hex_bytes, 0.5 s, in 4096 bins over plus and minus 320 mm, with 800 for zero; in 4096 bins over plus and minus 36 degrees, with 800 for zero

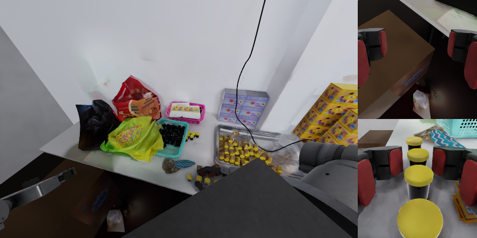R 101 730 338, -91 29 29, 30 0 95, 38. L -666 651 316, -35 68 64, 88 1 47, 106. Base. Head -27 38. Camera 756, -1 63 78, 100 2 0

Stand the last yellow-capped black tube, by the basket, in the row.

9747F87AC806824808006800800800800800800000800800800800800
